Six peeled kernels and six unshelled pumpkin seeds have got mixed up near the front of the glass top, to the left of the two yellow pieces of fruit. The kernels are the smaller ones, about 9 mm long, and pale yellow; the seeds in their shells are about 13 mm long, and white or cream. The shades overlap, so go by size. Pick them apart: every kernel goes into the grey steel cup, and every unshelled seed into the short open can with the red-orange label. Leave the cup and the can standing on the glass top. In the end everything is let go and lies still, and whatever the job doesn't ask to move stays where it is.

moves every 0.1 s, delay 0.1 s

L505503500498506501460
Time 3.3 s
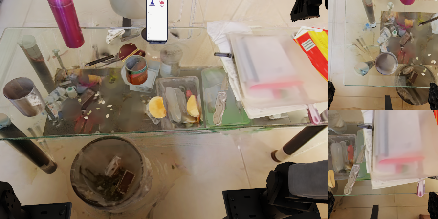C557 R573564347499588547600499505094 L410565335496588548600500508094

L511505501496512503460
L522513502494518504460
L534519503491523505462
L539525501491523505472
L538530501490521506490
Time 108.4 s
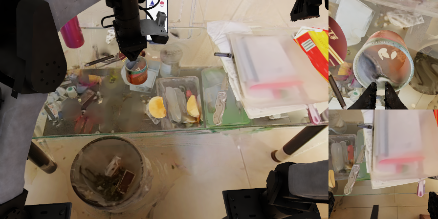C557 R573565347499588547600499505094 L480620370500600505534504406011

L508497504500489498490
L505497501499489498490
L505497501499490498490
L504498500499491499490
L504497500499492499490
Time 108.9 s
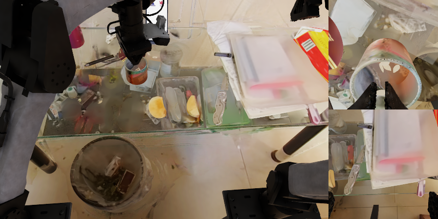C557 R573565347499588547600499505094 L481625371499600502544502410011

L504493500500493498490
L504493500500492498490
L504494500500491498490
L504495500500492498490
L504494500500494498490
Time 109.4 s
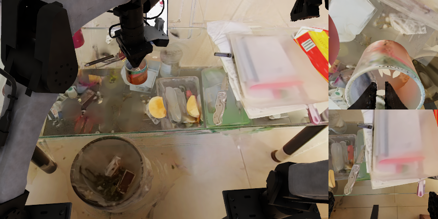C557 R573565347499588547600499505094 L481626370499600501551502414011

L504493500500496498490
L504492501500497498490
L504492501
L505491501
L504490499
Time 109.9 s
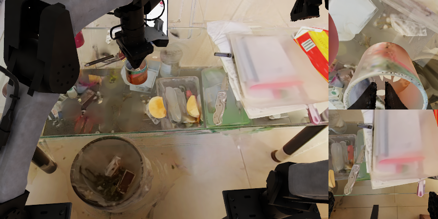C557 R573565347499588547600499505094 L482627371499600501555502416011

L502492497
L500495495
L500496496
L500496498
L500497499
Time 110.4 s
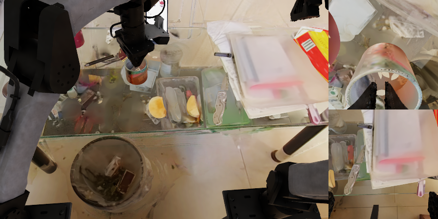C557 R573565347499588547600499505094 L482625371500600501555500417011

hold
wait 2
L500499500501501500514
L500499500501501500508
L500499500500501500506
hold
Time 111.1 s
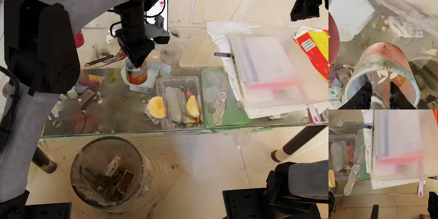C557 R573565347499588547600499505094 L482625370500600501555500417019

hold
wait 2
L500490501502495499500
L500480501504491498500
L494463495505485497500
L489446490506481496500
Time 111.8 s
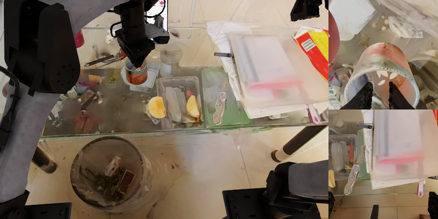C557 R573565347499588547600499505094 L482625370500600501559501419019

L479453480503480498500
L470469474499481500500
L464492468494482503500
L473503480495486503500
L473509485499486501500
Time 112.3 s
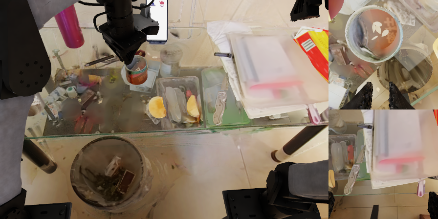C557 R573565347499588547600499505094 L474615359499600497572499431019

L473510486502485499500
L470511483505484499500
L480502498509487497500
L484507503510487497500
L483515502510486497500
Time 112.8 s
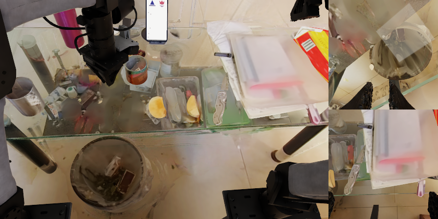C557 R573565347499588547600499505094 L465621349497600492580498440019

L478523495508484498500
L482516501508486498500
L490513510509486497500
L495513514510487497500
L494515511508487498500
